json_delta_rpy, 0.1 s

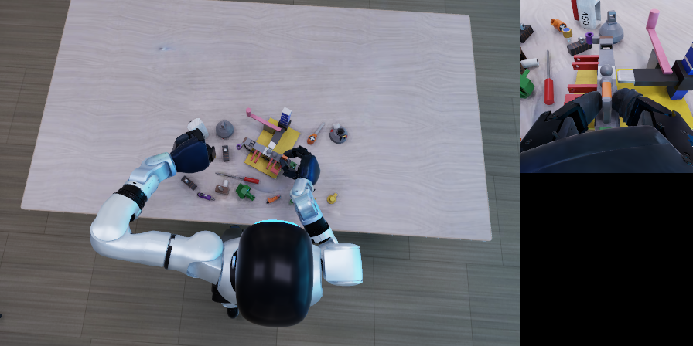R 293 -39 70, 40 77 -49, 89 -46 0, 8, tips -15 84 124, -14 98 123, -51 51 53. L 295 213 187, 71 17 -68, 4 -98 -20, 26, tips 2 66 126, 3 98 131, 43 43 56. Camera 31 27 996, 23 1 -97, 3 -100 0

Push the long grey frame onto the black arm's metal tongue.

{"right": {"position": {"x": 0.9, "y": 0.1, "z": -0.1}, "grip": 0.00}, "left": {"grip": 0.34}}
